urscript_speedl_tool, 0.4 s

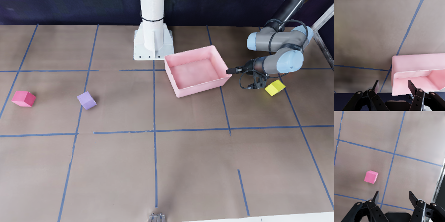R -835 592 374, -6 100 4, -96 -4 -28, 88. L 394 683 564, -26 82 52, -94 -10 -32, 88. Camera 807, 4 91 42, 100 -5 0

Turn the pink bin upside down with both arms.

speedl(in_tool([0.000, 0.000, 0.000, 0.00, 0.00, 0.00]), a=5) # right
rq_move(0) # right
speedl(in_tool([0.002, -0.002, -0.002, -0.01, 0.00, 0.00]), a=5) # left
rq_move(0) # left
